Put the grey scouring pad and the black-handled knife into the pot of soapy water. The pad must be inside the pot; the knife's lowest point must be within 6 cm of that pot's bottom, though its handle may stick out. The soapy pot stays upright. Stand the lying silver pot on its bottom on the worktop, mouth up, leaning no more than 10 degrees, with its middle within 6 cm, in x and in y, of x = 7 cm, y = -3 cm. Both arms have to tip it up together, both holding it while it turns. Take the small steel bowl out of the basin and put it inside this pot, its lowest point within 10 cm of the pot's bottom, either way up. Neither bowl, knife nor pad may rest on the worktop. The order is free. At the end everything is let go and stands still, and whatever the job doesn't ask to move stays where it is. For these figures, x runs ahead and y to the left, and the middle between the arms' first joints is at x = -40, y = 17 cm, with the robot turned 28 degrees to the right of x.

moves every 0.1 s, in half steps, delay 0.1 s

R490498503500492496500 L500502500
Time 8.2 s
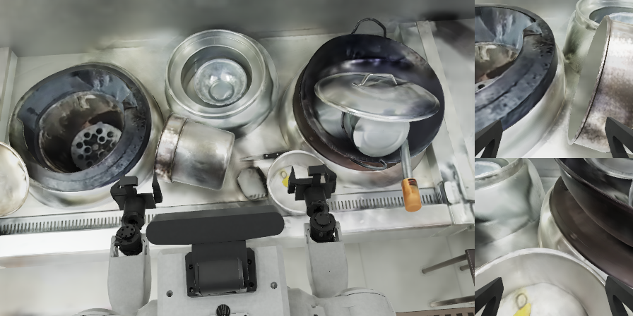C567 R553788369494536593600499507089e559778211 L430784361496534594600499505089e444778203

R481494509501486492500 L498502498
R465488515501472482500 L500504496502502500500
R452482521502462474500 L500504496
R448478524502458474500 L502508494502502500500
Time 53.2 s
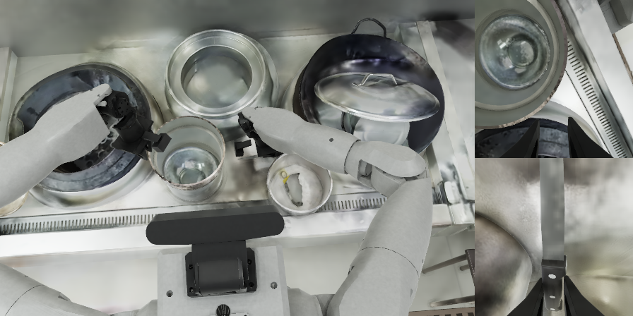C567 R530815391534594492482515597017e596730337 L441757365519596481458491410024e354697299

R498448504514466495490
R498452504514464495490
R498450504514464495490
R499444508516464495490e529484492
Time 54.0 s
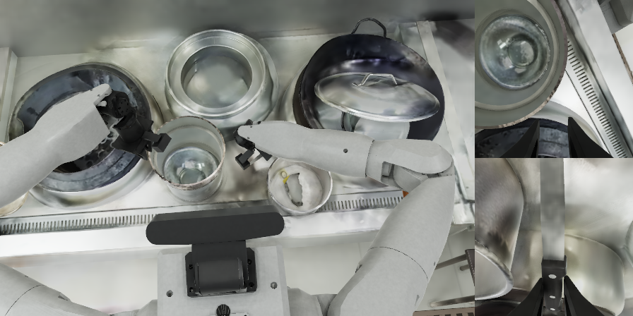C567 R530798388537589527435504576017e607720336 L441757365519596481458491410024e354697299

R521432508517466489490e542480481
R519430511519468489490e542488473
R524446500517470489490
R531474488517470487490
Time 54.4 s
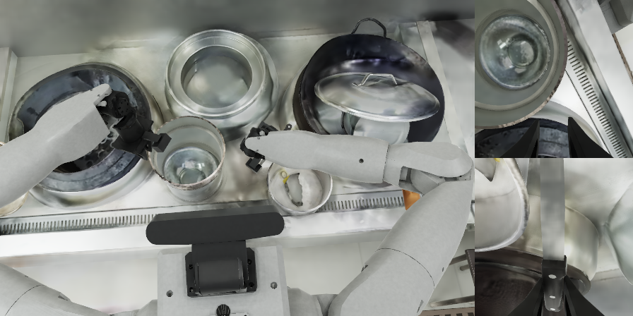C567 R533786390535582545421501561017e614716333 L441757365519596481458491410024e354697299

R533482490521472488490
R534490497525474488490e546526443
R536500495527476488490e547542431
R541518487531472486490e552546422
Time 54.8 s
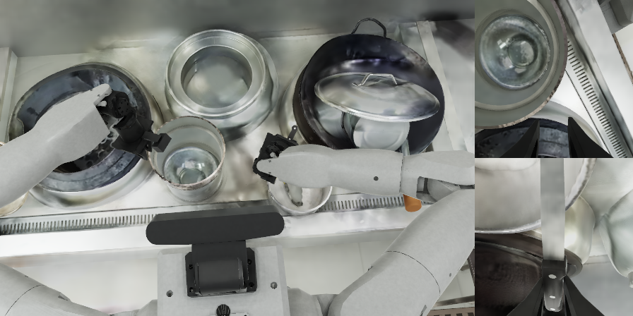C567 R539782390531570565410500543017e623717324 L441757365519596481458491410024e354697299

R553542464525472484490e554538416
R557552460523482486490
R550542474525490488490
R525518492516496495490e515530455
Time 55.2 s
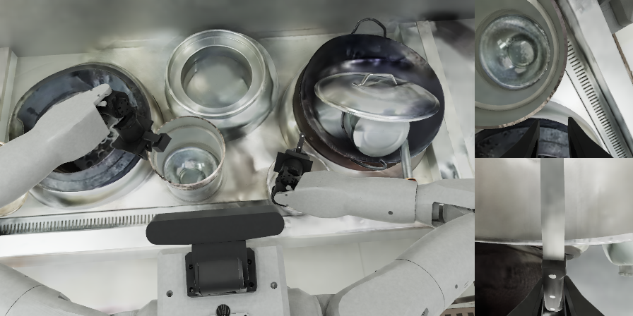C567 R548791382527556578405504530017e630723312 L441757365519596481458491410024e354697299

R512512497514500499490e505542456
R514518495516504499490e501546458
R519536481512506497490
R522544476504506496490
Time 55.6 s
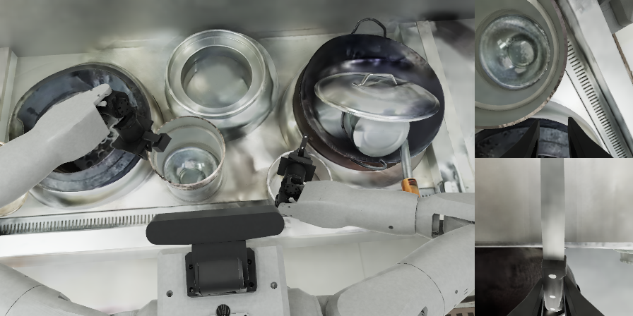C567 R550793382528546584405501531017e631729306 L441757365519596481458491410024e354697299

R511520491506502498490e500530468
R501496508510500501490e498528470
R500502502508500501490e498526474
R505520486502502500490
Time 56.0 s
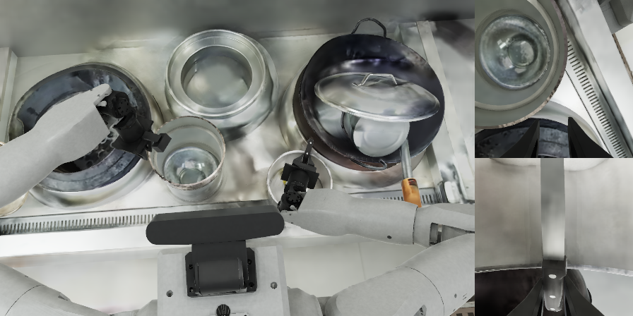C567 R553796381530541586406501533017e631734301 L441757365519596481458491410024e354697299

R505520488502504500490
R502506500508504501490
R500502504508502501490
R498498504504500500520e497514488
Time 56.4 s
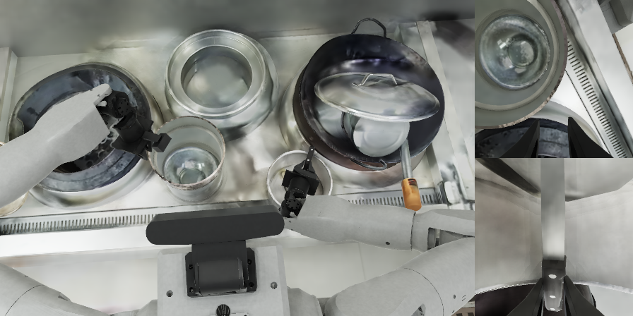C567 R555801378533541585406501535017e631736299 L441757365519596481458491410024e354697299

R500498504502500500520e499512488
R500502500502500500516
R498500500
R498494504
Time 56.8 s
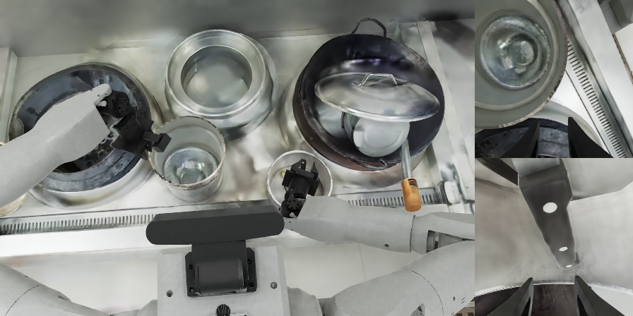C567 R555801378533540585407501536036e631738297 L441757365519596481458491410024e354697299

R496494506
R498496504
R498496504
hold
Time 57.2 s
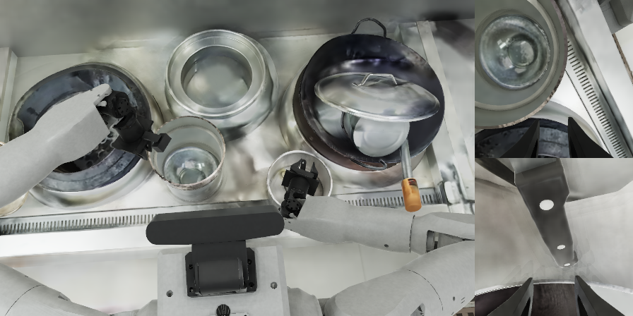C567 R555801378533540586407500536036e631737297 L441757365519596481458491410024e354697299

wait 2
R500488502
R500476502
R504450502502498500500
R504426506
R511414511504500498500
R509416511506500498500e521478488
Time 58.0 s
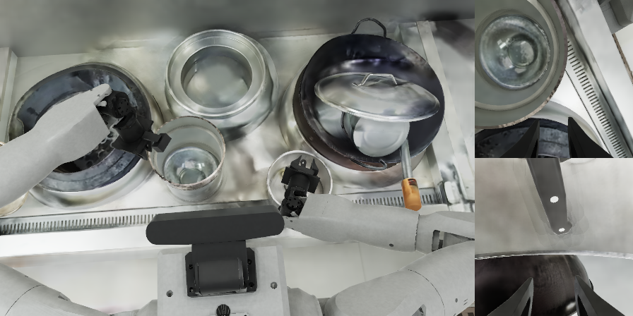C567 R554791378531539587406500534036e633735297 L441757365519596481458491410024e354697299

R506438504e515488483
R506466496
R507496488
R506502494
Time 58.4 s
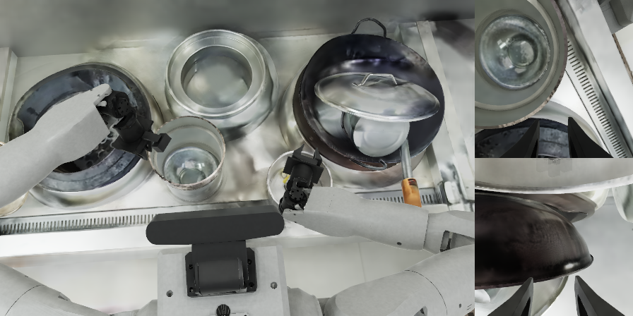C567 R554778380531536588406498534036e635732296 L441757365519596481458491410024e354697299

R506502498
R506502498
R504502498
R504502498
R504502498
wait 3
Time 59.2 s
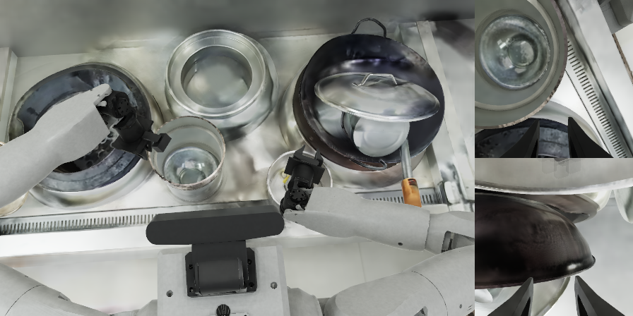C567 R554779380531536588406498534036e636732296 L441757365519596481458491410024e354697299

hold
hold
hold
hold
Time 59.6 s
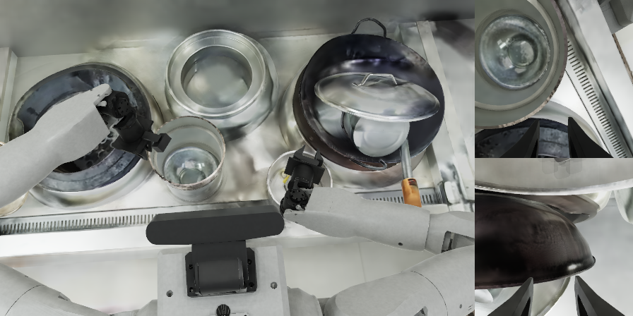C567 R554779380531536588406498534036e636732296 L441757365519596481458491410024e354697299

hold
hold
hold
hold
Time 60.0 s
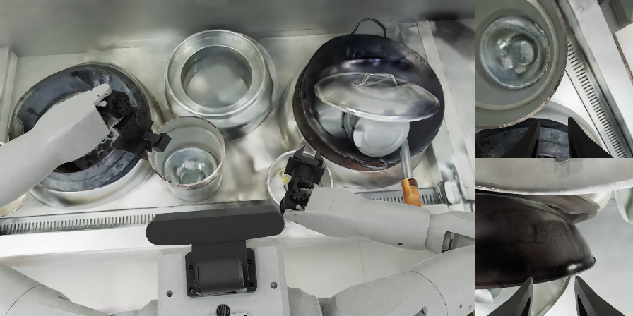C567 R554779380531536588406498534036e636732296 L441757365519596481458491410024e354697299

hold
hold
hold
